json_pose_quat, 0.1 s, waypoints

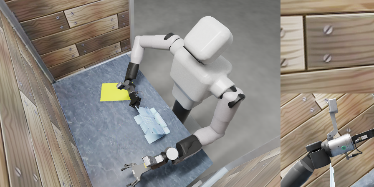R 325 -91 155, 26 92 30, 80 -2 -60, 2. L 570 218 136, 95 -14 -27, -14 -99 2, 70. Camera 570 357 1075, -29 -48 -83, -86 51 0
{"right": {"position": [0.325, -0.091, 0.155], "rotation": [0.675, -0.562, -0.179, -0.443], "gripper": 0.002}, "left": {"position": [0.570, 0.218, 0.136], "rotation": [0.050, 0.795, -0.050, 0.602], "gripper": 0.070}}

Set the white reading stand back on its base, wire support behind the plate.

{"right": {"position": [0.326, -0.089, 0.157], "rotation": [0.679, -0.556, -0.180, -0.444], "gripper": 0.000}}
